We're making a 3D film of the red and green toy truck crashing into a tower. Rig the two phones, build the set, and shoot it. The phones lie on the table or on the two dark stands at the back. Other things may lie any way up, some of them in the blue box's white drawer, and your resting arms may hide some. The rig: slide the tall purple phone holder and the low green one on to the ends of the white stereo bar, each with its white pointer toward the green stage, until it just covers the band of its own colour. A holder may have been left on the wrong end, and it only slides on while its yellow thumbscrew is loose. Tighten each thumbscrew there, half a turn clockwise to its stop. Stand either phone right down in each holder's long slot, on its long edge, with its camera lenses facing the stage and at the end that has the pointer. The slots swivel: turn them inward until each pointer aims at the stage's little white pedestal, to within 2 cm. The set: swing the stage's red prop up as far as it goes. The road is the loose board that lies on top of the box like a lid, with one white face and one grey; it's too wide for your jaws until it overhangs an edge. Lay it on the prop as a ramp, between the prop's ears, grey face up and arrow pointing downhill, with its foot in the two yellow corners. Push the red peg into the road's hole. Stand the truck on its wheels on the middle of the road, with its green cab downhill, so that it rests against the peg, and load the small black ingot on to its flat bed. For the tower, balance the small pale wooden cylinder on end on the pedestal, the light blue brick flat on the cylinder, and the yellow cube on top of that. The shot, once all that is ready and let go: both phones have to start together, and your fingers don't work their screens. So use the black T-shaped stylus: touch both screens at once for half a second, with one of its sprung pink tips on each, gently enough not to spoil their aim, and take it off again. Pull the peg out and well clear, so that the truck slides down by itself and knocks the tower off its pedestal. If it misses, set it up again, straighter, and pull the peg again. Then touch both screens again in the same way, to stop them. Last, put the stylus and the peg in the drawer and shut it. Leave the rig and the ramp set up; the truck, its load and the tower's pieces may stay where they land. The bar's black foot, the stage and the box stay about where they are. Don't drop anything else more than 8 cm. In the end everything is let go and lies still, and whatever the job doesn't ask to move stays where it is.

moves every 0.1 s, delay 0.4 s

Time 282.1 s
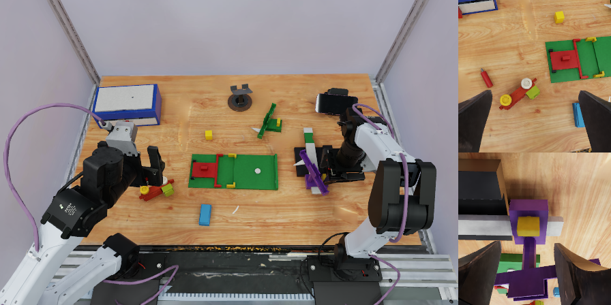C559 R572721364499600500500500400056 L444674352518548586598493483090

R503496496499492501468
R507492492498484502468
R511487492498476503477
R514485492499472504500
R514487493499471504500
R511490493499470504500
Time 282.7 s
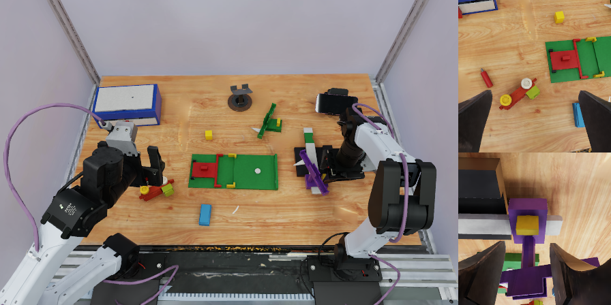C559 R572720363499600499504499400025 L444674352518548586598493483090

R507494494499469505500
R505497495499469505500
R504501495499468505500
R503503496499468505500
R502503496500468505500
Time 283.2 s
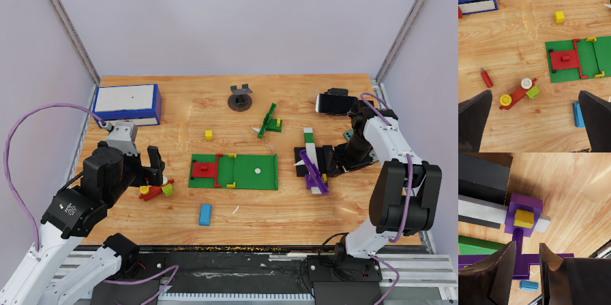C559 R576713363497600501538502408024 L444674352518548586598493483090

R502503498500469505500
R502504499501469505500
R502504500501469505500
R502505501501469505500
R502505502502469505500
